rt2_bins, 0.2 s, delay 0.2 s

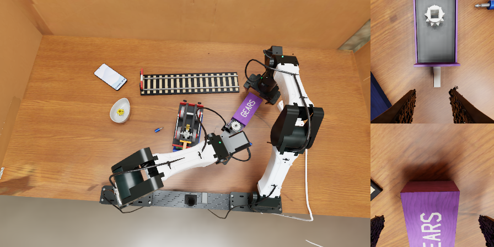R 441 -273 75, 2 0 -100, -56 -83 -1, 93. L 198 -104 76, 25 -18 -95, -56 -83 1, 32. Camera 28 31 901, 31 1 -95, 5 -100 1

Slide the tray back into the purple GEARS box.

0 128 128 128 128 128 128 1 128 128 128 128 128 128 163
